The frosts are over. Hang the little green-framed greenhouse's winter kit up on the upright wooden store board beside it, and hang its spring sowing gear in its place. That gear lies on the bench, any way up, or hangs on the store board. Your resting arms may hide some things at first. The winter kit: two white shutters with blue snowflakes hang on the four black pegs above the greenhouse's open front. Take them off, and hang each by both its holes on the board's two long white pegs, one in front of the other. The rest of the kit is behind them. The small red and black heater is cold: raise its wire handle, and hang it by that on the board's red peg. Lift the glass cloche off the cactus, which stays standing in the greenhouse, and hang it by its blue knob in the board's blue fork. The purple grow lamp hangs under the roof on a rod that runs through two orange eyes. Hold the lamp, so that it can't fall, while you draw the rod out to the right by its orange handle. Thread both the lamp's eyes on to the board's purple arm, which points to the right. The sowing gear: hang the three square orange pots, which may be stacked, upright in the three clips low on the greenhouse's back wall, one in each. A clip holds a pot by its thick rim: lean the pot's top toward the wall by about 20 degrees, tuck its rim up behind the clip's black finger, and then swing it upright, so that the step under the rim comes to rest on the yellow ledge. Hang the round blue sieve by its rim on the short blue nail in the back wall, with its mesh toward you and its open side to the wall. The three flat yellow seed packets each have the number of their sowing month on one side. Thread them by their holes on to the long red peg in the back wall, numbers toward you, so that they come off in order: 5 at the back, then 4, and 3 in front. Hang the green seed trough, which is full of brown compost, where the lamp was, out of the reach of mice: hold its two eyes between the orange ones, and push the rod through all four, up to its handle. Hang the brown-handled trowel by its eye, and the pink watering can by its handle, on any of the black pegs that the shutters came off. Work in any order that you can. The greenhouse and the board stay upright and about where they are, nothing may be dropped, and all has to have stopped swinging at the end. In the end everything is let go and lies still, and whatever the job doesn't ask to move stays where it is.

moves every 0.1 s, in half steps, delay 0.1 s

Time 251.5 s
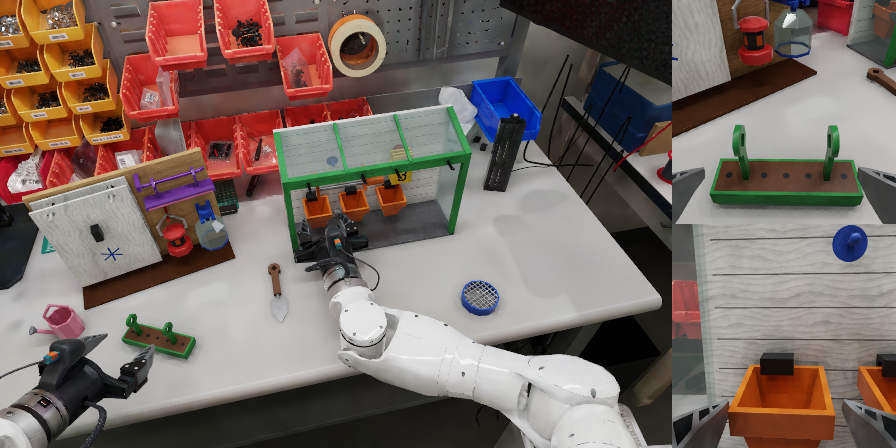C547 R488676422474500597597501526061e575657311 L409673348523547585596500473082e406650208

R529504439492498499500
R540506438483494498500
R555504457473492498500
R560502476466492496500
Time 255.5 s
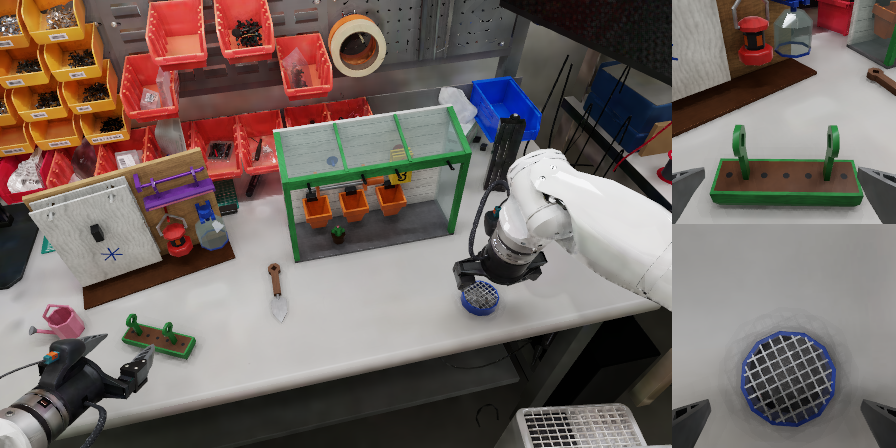C547 R565680375497597522599500511082e612607296 L409673348523547585596500473082e406650208

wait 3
R501528507500506500500 L502512509510500497500
R500558513500514500500 L505526516521502494500
R498556504497510500500 L503534510514500492500
R498550501 L504534512517500492500
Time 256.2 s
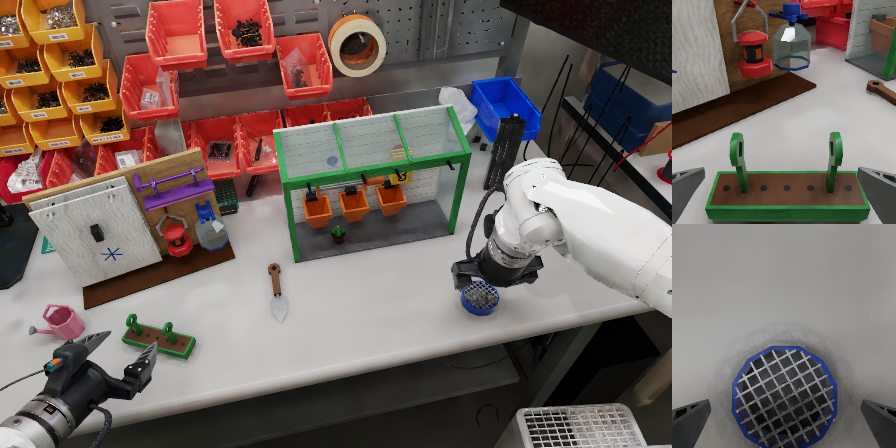C547 R565686377499597524600500505082e611608297 L410675350525538589596501472082e408652207

R498546507497502500500 L506532521525500493500
R498534501e493498508 L505536509512500493500
R499516498e497490502 L506528511509500493500
L506518521515500496500
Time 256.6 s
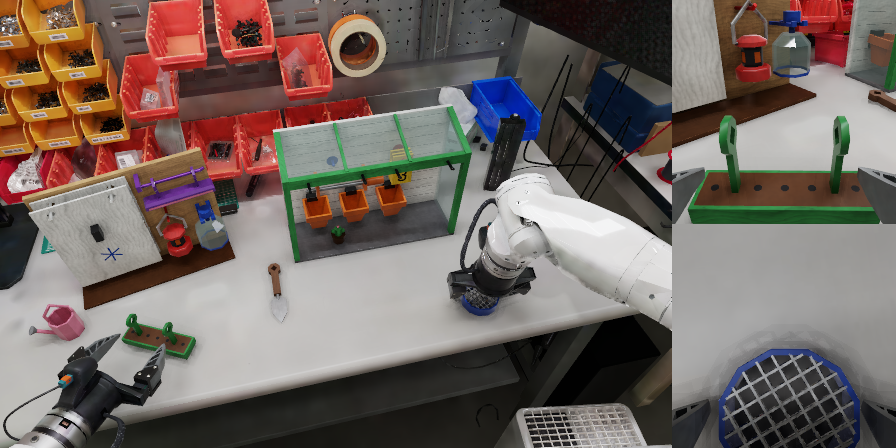C547 R565693378499598522600500504082e610610299 L411680353526525593596501472082e412656207

R501498502 L506528518511500494500
L504520512506500495500
R500500500500500500460 L504514512
R500500500500500500460 L506508513503500500500
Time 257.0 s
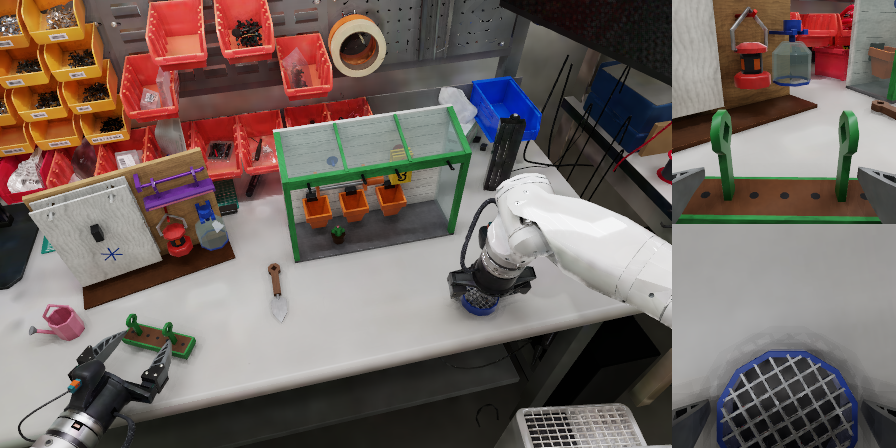C547 R565693378499598522600500504075e610609299 L412683356527518595596500473082e413660209

R500500500500500500460 L504506515
R500500500500500500460 L504508515503500498500
R500500500500500500460 L504508515
R500500500500500500460e499486498 L503508510
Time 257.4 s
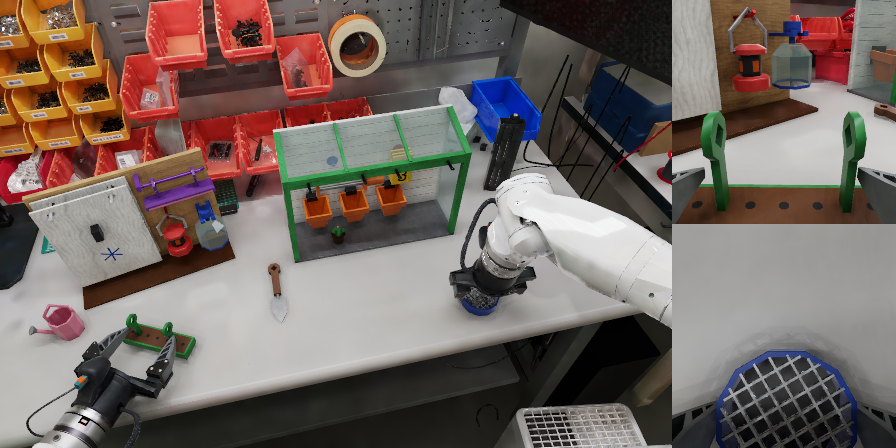C547 R565693378499598522600500504068e610609299 L413684359527516595596500473082e413661211

Re499486498 L502504506
hold
hold
hold
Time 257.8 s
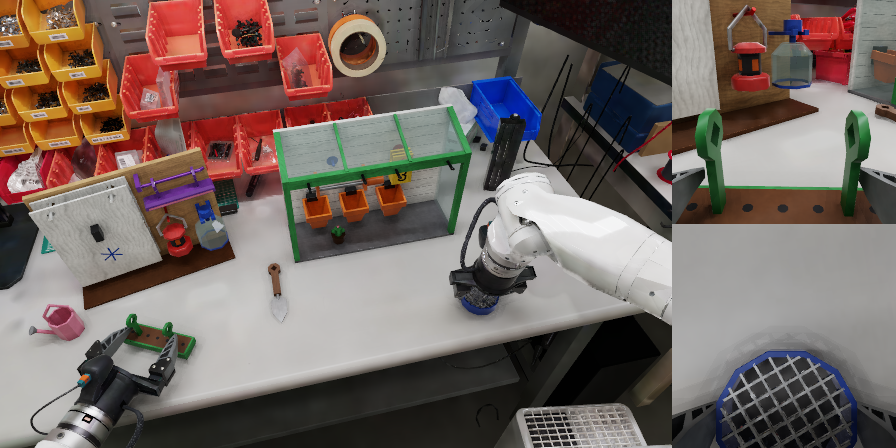C547 R565693378499597522600500504068e609608299 L413684360527515595596500473082e413662212

L500502500501500502460
L500502500501500502460
L500502500500500500460
L500502500500500500460
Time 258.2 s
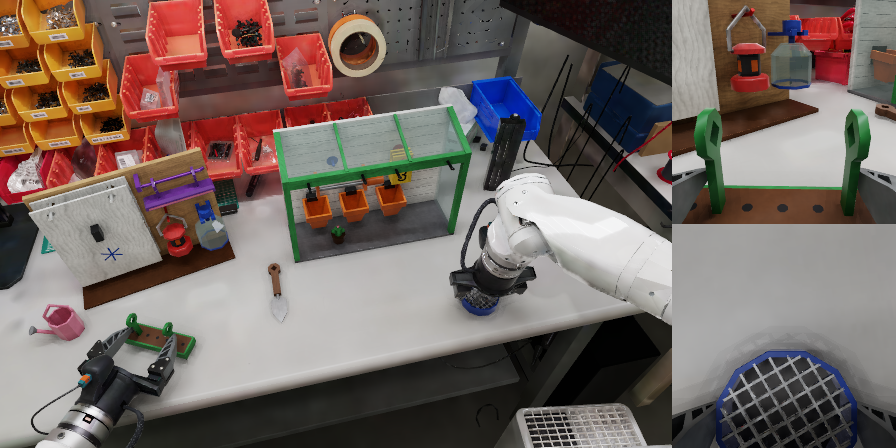C547 R565693378499598522600500504068e609607299 L413684360527515595596501473077e413662213

L500502500500500500460
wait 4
R491476505506500501490
R482452509510500503490
R462456523520498502490
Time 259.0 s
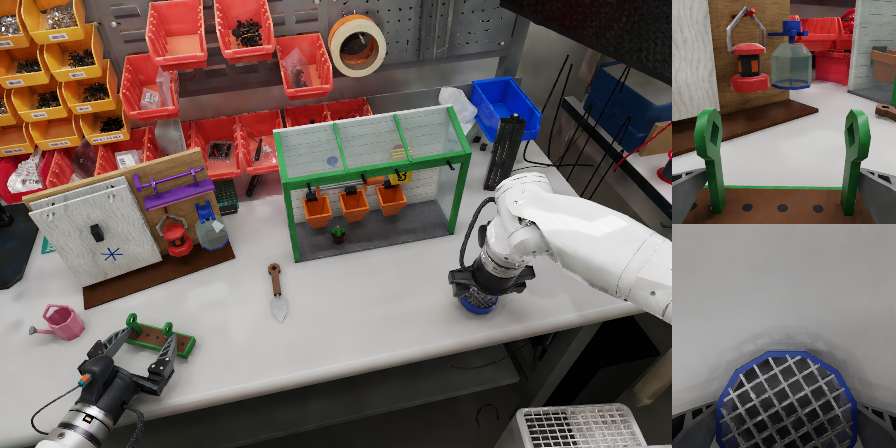C547 R564691378499597524600500504068e610607299 L413684360527515595596501473077e413662213

R444474532528498503490
R443492522522496505490
R445496518521494504490
R441492526525496503490
